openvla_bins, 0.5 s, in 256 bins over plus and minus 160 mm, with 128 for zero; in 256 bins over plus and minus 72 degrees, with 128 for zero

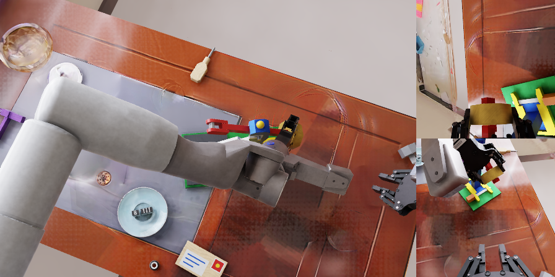R 340 89 899, -58 -18 80, 53 -83 20, 20. L 174 -7 994, 34 -26 90, -26 89 36, 58. Camera 1093, 0 -31 -95

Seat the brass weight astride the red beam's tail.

128 128 128 128 128 128 72 126 129 131 128 128 128 161
